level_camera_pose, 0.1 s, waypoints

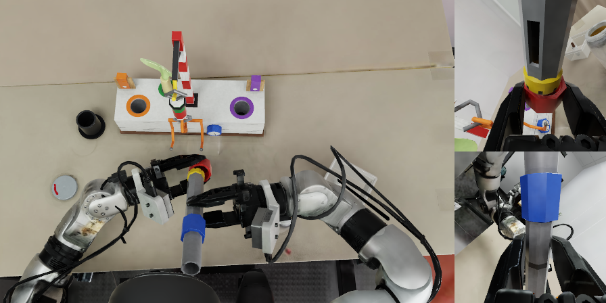R -45 671 113, -98 -9 -18, -6 -70 71, 26. L -43 760 201, 94 7 32, 18 71 -68, 36. Camera 924, 0 96 29, 100 0 0
R489668278402491482494430571026 L489690300594507532518571432036

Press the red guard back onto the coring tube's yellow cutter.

R489668278402492482493429570000 L489690301595506531518571432000
